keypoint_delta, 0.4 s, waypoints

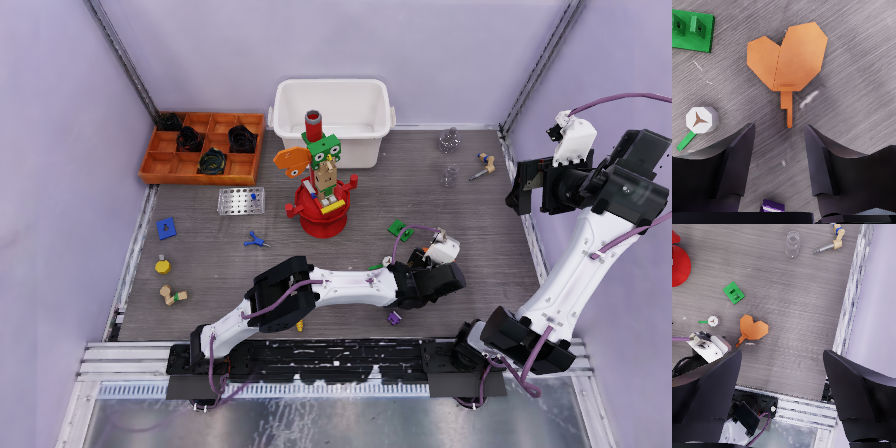R 384 612 416, -16 67 73, 98 0 21, 86. L 227 911 362, 38 67 64, 85 2 -53, 51. Camera 968, 0 87 49, 100 0 0

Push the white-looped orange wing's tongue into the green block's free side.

R499499500496500499505501500 L517529509487495513509493499
